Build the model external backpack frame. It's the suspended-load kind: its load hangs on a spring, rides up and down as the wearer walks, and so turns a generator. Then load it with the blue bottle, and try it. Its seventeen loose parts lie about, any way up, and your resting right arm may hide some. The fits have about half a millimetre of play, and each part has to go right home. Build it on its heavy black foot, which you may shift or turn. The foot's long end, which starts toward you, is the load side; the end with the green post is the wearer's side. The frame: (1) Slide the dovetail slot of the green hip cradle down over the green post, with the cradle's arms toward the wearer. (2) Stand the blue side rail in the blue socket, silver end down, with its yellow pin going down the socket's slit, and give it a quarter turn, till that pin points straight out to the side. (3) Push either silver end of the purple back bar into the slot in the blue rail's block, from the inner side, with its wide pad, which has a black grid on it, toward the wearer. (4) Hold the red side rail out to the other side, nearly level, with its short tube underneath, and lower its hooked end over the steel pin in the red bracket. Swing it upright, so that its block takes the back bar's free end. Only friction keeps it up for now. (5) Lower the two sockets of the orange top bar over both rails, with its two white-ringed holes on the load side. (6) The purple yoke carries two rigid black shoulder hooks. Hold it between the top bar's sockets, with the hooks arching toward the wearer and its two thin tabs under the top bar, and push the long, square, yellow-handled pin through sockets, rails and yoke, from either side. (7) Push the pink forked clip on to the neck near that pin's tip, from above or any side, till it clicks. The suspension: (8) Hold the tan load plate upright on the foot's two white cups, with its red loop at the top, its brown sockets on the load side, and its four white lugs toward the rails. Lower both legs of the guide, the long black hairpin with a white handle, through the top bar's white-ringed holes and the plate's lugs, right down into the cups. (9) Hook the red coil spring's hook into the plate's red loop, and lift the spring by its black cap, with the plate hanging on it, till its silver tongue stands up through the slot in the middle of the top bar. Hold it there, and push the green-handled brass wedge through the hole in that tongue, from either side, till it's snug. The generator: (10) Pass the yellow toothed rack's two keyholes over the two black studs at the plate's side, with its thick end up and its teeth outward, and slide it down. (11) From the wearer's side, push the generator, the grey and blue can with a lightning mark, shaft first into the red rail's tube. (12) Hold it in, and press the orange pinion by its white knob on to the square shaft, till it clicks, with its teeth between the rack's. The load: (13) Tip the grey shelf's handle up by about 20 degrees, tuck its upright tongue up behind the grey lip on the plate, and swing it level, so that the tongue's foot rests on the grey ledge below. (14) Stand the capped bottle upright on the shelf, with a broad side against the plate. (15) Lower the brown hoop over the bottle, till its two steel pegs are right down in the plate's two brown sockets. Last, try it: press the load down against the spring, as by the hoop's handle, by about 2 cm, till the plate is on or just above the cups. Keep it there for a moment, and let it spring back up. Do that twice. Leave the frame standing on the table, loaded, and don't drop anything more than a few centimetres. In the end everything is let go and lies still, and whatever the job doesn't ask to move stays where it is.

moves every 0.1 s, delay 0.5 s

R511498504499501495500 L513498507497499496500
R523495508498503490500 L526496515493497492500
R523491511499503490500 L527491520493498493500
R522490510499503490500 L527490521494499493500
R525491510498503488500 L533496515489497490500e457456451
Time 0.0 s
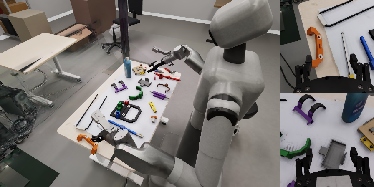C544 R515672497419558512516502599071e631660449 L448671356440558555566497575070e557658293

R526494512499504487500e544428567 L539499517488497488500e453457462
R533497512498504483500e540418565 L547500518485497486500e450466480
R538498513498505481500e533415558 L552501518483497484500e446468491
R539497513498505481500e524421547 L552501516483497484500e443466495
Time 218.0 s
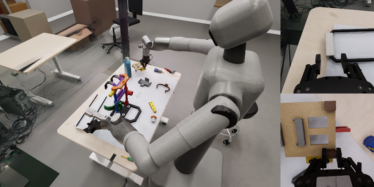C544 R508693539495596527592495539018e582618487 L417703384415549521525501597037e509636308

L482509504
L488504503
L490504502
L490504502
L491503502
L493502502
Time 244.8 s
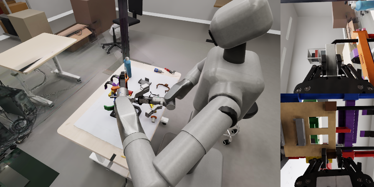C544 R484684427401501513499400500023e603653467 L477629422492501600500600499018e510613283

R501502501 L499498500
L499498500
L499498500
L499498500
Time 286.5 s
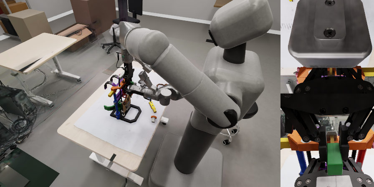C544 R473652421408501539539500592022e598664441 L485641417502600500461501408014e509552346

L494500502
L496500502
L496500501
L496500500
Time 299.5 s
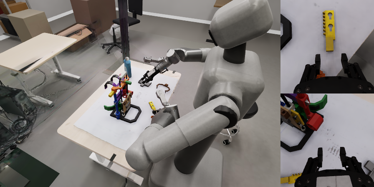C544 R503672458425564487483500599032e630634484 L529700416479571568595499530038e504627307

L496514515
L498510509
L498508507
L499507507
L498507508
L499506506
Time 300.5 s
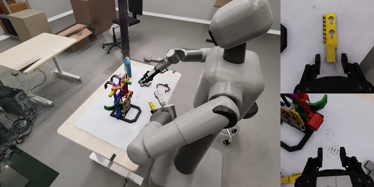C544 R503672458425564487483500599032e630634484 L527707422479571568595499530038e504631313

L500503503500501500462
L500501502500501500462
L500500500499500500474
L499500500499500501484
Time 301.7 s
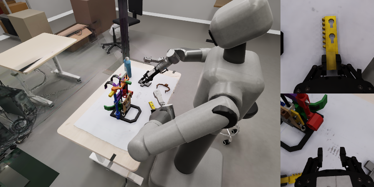C544 R503672458425564487483500599032e630634484 L526710425479571568595500530016e504632316

L498474502
L495481503497506505490
L492483501492511509490
L490481505492513511490
L490485505492513511490e492485513
L491488504491513511490e493486513
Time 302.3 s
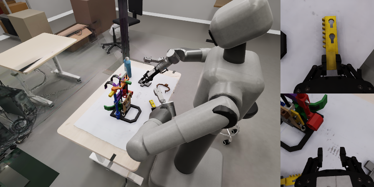C544 R503672458425564487483500599032e630634484 L526704425480571567595499530016e503629316

L491489504491512511490
L489488505491513511490
L489489505491513511490
L488490504491513512490
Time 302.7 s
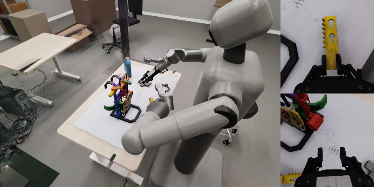C544 R503672458425564487483500599032e630634484 L523698425481576562598513514016e499623319

L490490504491513512490
R501504496493500496500 L489490503491513511490
R501509493486500493500 L489490503491513511490
R499509493484500492500 L488490503491513512490
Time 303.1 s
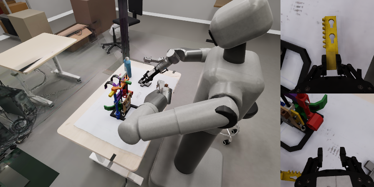C544 R503672458425564487483500599032e630634484 L520694426480581554596528493017e496616325

R500509493485500492500 L489490504491513512490
R499508493485500492500 L489490503491513512490e504457529
R499509493484500492500e489499503 L488490503491513512490e508453530
R499508493484500492500e488497505 L487489503490513512490
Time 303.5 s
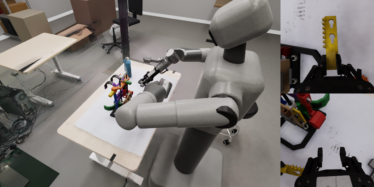C544 R504673457427566482483507598032e629634484 L517691427477585547587540471017e494606333

R501510494485500492500 L487489503490513512490
R500510493485500492500 L487489503491513512490
R500510491484500491500 L487490503491513512490
R500509492484500492500e486496505 L488490503491513512490
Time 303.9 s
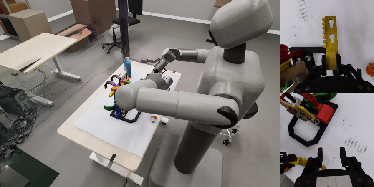C544 R504677454436569466485532594032e625637483 L513688428472587540573546450017e495593343

R499509492484500492500e486492507 L488489503491513512490
R501511495486500491500 L488489503491513512490
R500510493485500491500 L487489503490513512490
R500510491484500492500 L488490503490513512490e513488511
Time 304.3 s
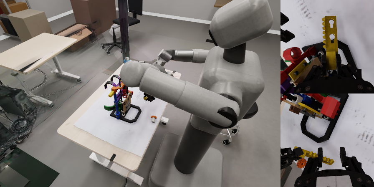C544 R505681451445567451490553584032e620637484 L509684429466588534554548431016e500578353

R500510492484500492500e482496503 L487489503491513512490e509493507
R500506495491500495500e488489507 L491492502491512510490
R500503501 L490490503491513511490
L490491503491512511490
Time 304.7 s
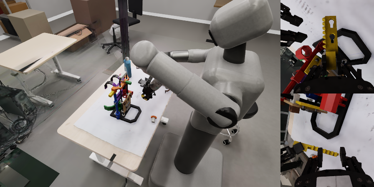C544 R506685447453561436498572570032e615636485 L506680429458586529532544416016e508567361

L491491503491512510490
Re497488507 L493492503491513509490
Re496486509 L492492503490513510490
L495495502494507506490e493508497
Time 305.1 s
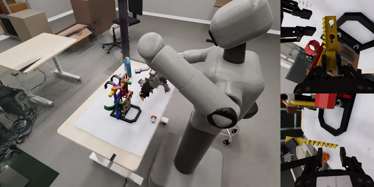C544 R506688445458553426505582556032e610635486 L501676430450582526508534406016e513563365

L498497502496506504490
L496496501495507505490
Re497491505 L493494501494507507490
Re496489506 L496497500496504504490
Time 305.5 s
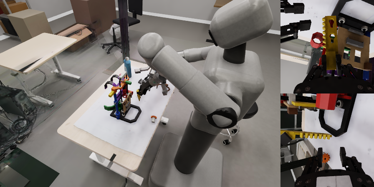C544 R506688445457553427505582556032e609633487 L497672431442577525486520403016e513564366

L497498500497504503490
L497497501496506504490e494506496
L496496501495507505490e493506496
L497498500495506504490
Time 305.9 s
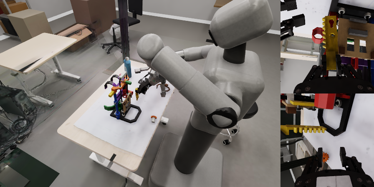C544 R506688445458553427505582556032e609631488 L495670432438574525475511404016e512565366

Re497493503 L498499500497503503490
Re497493503 Le497503498
Le496503497
hold
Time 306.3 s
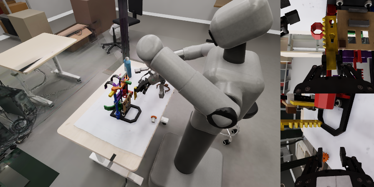C544 R506688445458553427505582557032e608628490 L493668432435571526467503406016e512565365

hold
hold
L498499501501501499490
L497499501502502498490
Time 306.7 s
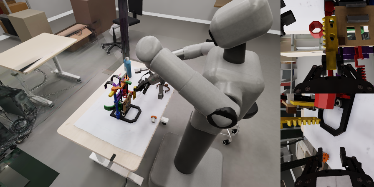C544 R506688445458553427505582557032e608627491 L492668432433570526463498407017e511566365

L498500499e491506491
Le494507495
L502502499
hold
hold
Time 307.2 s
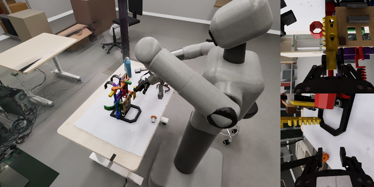C544 R506688445458553427505582557032e608627491 L492668433434570527462500407017e510567364

hold
L500501499499499501490
hold
hold
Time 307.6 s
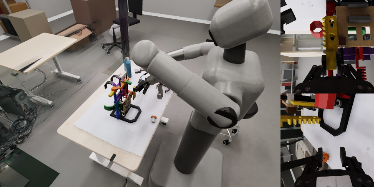C544 R506688445458553427505582557032e608627491 L492668433435571528461501408017e508568362

Le497505499
Le497505499
hold
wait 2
L497500501
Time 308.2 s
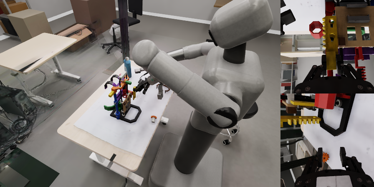C544 R506688445458553427505582557032e608627491 L492668432434570527462500408017e508568363

L494500502
L495499502
L495500502
L494500502e494509496
L496500501e493510496
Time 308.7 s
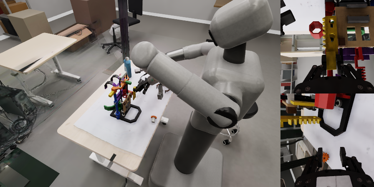C544 R506688445458553427505582557032e608627491 L492668433434570527462500407017e508569362

hold
hold
hold
hold
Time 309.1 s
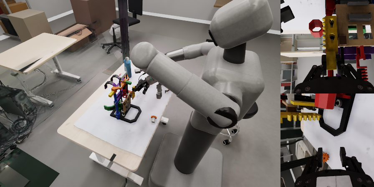C544 R506688445458553427505582557032e608627491 L490668434434570527462500408017e507570362

L498500501
L495500502
L494500503
L494500502
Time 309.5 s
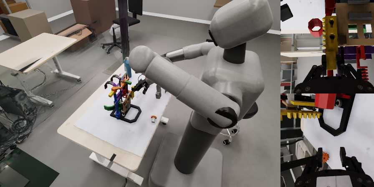C544 R506688445458553427505582557032e608627491 L489668434434570527462500407017e506572361

L494501502
L494501502
L496501501
Le497505498
Le497505498
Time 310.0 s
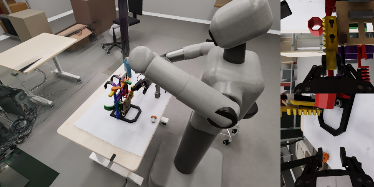C544 R506688445458553427505582557032e608627491 L488668434434571527462500407017e505572360

hold
hold
hold
hold
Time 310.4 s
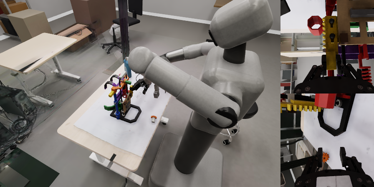C544 R506688445458553427505582557032e608627491 L486668435434570527462500408017e505572360

L500502500
L500505500
L500507500
L500507500
L500505500
L500504499
L500502500
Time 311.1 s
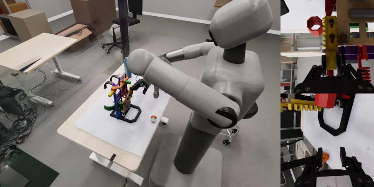C544 R506688445458553427505582557032e608627491 L486668435434571527462500407017e504574360

Le498505499
Le498505499
hold
hold
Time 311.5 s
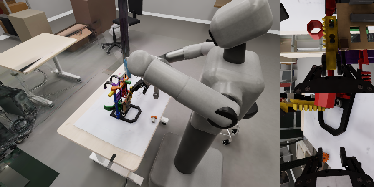C544 R506688445458553427505582557032e608627491 L486670435434571527462500407017e504575360

hold
hold
hold
hold
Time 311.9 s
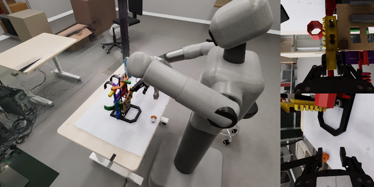C544 R506688445458553427505582557032e608627491 L486671435434570527462500407017e504576360

hold
hold
hold
hold
L500500500499500501514
L500500500499500501512
L501500500500500500510
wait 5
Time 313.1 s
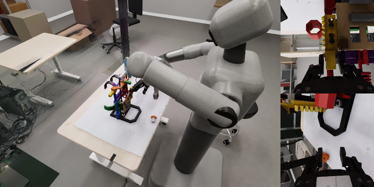C544 R506688445458553427505582557032e608627491 L485671435434570526463499407027e504576360

hold
hold
hold
R505502514504501499500 L505495498
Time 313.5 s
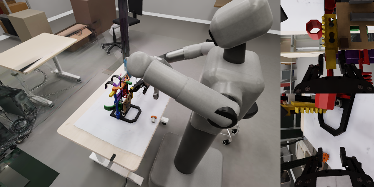C544 R506688445458553427505582557032e608626491 L486671435434570526463499407027e504576360

R510503528507502498500 L509490496
R513504537510503497500 L511487495
R508502524507502498500 L507491497
R507502523506501499511 L507491497
R510503529508501498511 L509489496
R513504537509503497507e509483506 L511486496
R508503525506502498500e505486505 L507490497
